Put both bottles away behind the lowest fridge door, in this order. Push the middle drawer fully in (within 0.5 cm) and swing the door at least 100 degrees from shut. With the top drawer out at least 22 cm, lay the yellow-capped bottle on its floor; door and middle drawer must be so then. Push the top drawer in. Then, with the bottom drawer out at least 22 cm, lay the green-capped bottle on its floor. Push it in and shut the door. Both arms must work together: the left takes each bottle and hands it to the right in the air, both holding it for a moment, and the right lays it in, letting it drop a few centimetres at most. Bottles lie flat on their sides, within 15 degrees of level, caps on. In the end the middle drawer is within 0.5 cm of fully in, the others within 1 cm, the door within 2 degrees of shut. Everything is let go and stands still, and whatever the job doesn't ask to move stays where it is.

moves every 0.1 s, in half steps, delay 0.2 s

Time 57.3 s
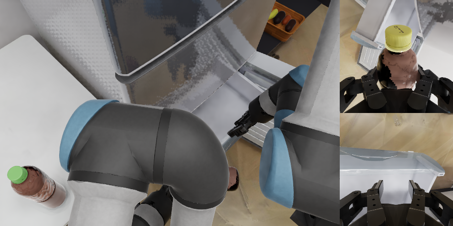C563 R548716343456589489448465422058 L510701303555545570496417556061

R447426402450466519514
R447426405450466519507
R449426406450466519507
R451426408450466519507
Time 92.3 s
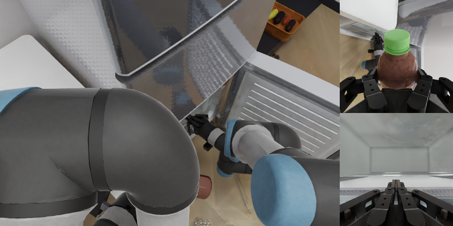C563 R516800400433527570428500431001 L491684299542555572534417544060

R499506502 L529526505494496482490
R500504500 L529524505494498485490
R500504500 L528524504494498485490
R501504498 L528524504494498485490
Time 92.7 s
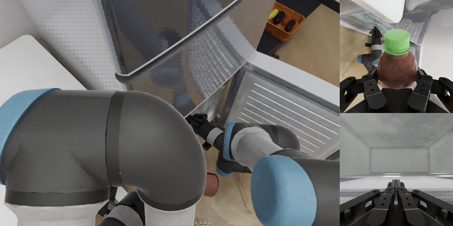C563 R516800400433527570428500431001 L495688300545553572525415547060

R501504498 L526522503494498485490
R501504498 L525522504496498486490
R501504498 L523520503496498486490
L522518502496498489490
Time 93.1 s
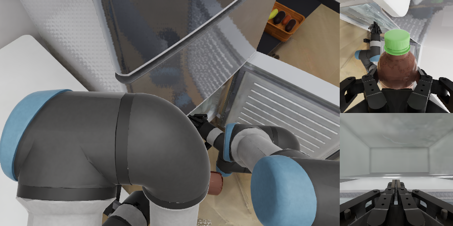C563 R516801400433527570428500431001 L498690301547552571520415549060

L520518500496498489490
L517516501497498490490
L517516501496498492490
L514514501496498492490
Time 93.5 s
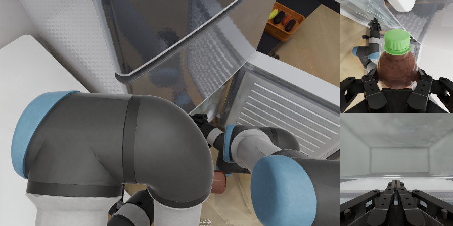C563 R516801400433526570428500431001 L500692302549551571515415550060

L514514501498498493490
L513512500498498493490
L513512500498500493490
L511512499
